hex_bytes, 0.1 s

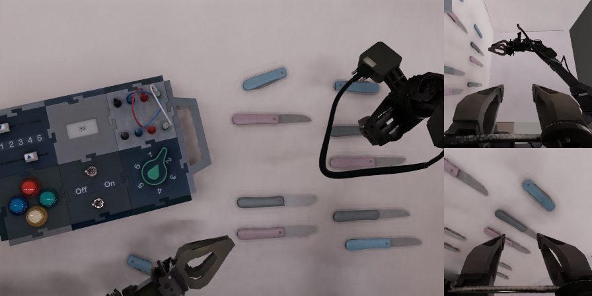R 373 772 123, 0 100 -3, 80 2 60, 59. L 75 651 -82, 85 0 53, -1 -100 0, 44. Camera 844, 11 99 9, 99 -11 0

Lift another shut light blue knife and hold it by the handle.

89D8558288007FF8D42278008008008008008005E6
